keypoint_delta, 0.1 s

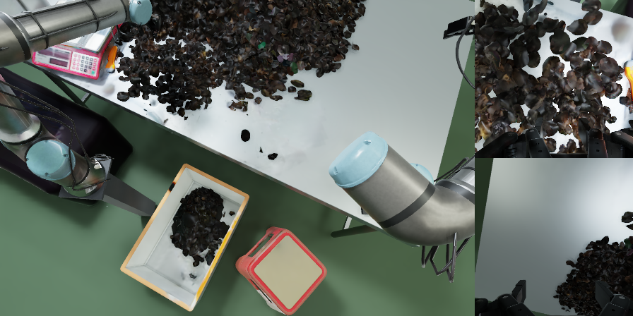R 628 587 569, 2 88 47, -100 -1 5, 88. L -343 845 819, 0 100 0, -98 0 19, 49. Camera 1009, 1 94 33, 100 -1 0

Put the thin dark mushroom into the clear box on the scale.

R500500500504500500495500500 L610523454496499498506499502
